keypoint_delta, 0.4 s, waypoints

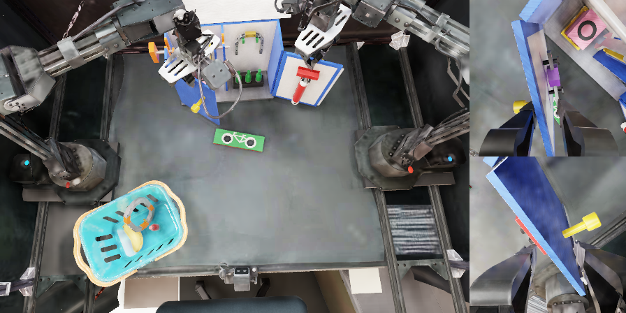R 200 580 403, 5 100 -6, 69 0 72, 34. L -103 595 355, 3 100 -7, 69 3 72, 20. Camera 814, -1 97 25, 100 1 0

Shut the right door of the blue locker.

R501504497513500511492499488 L502493542500499510525501503
